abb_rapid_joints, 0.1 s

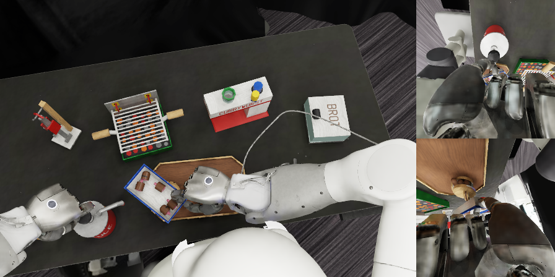R joints 96 -20 -51 106 -90 -32 -14, 311 101 97, -10 47 -88, -69 -67 -28, 0, tips -35 -97 192, -33 -102 193, -17 -80 100, 3 -81 94, 21 -87 83. L joints 145 -34 -119 119 -99 -51 4, 290 335 179, 0 0 -100, 78 -63 0, 0, tips -27 99 189, -28 104 190, -12 79 100, 8 81 93, 26 87 83. Camera 179 44 1070, 30 -3 -95, -9 -100 0
T_ROB_R: MoveAbsJ [95.5,-19.9,-51.0,105.6,-90.5,-32.2,-13.8], vmax, fine, tool0;
T_ROB_R: g_MoveTo 0.0;
T_ROB_R: Set_thumb [-34.6,-97.0,191.7];
T_ROB_R: Set_index [-33.4,-101.9,193.2];
T_ROB_R: Set_middle [-17.2,-80.0,99.9];
T_ROB_R: Set_ring [3.1,-81.2,93.5];
T_ROB_R: Set_little [21.4,-86.8,82.9];
T_ROB_L: MoveAbsJ [144.9,-34.5,-119.3,119.3,-98.6,-51.2,3.8], vmax, fine, tool0;
T_ROB_L: g_MoveTo 0.0;
T_ROB_L: Set_thumb [-27.1,98.7,189.0];
T_ROB_L: Set_index [-28.4,103.8,190.1];
T_ROB_L: Set_middle [-12.4,79.5,100.4];
T_ROB_L: Set_ring [7.5,81.2,93.4];
T_ROB_L: Set_little [25.6,87.0,82.6];

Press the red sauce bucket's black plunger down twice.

T_ROB_R: MoveAbsJ [93.7,-16.0,-49.8,103.0,-90.3,-31.1,-12.8], vmax, fine, tool0;
T_ROB_R: Set_thumb [-34.9,-96.5,192.1];
T_ROB_R: Set_index [-33.5,-102.1,193.2];
T_ROB_R: Set_ring [3.0,-81.3,93.4];
T_ROB_L: g_MoveTo 0.4;
T_ROB_L: Set_thumb [-27.2,98.4,189.2];
T_ROB_L: Set_middle [-12.5,79.6,100.2];
T_ROB_L: Set_little [25.5,87.1,82.5];
